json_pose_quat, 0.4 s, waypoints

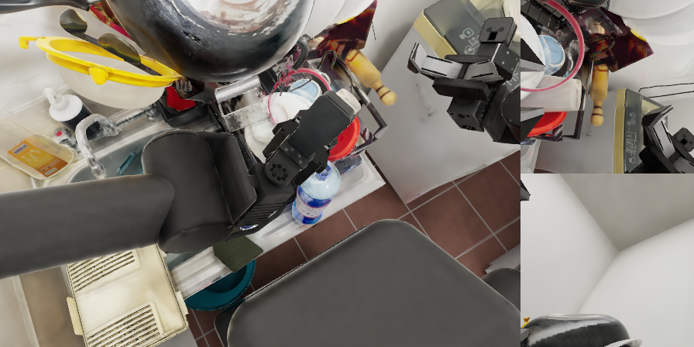R 306 -356 406, 35 59 73, 75 30 -59, 106. L 327 -171 295, 38 -76 -53, -92 -33 -19, 36. Camera 159 36 792, 27 -15 -95, -49 -87 0
{"right": {"position": [0.306, -0.356, 0.406], "rotation": [0.806, -0.367, 0.002, -0.465], "gripper": 0.106}, "left": {"position": [0.327, -0.171, 0.295], "rotation": [0.208, 0.688, -0.539, 0.440], "gripper": 0.036}}

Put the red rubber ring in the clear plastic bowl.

{"right": {"rotation": [0.806, -0.366, 0.002, -0.466], "gripper": 0.107}, "left": {"position": [0.336, -0.193, 0.278], "rotation": [0.210, 0.689, -0.534, 0.443], "gripper": 0.000}}
